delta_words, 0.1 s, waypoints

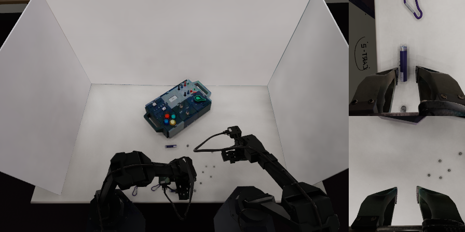R 256 927 323, 1 100 0, -98 1 -18, 29. L -3 1052 227, -23 97 -8, 0 8 100, 28. Camera 1078, -2 86 51, 100 2 0

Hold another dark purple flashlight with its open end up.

R right 0 tipaway 0 open 1 L left 10 down 12 near 4 tipnear 1 tipleft 1 open 1
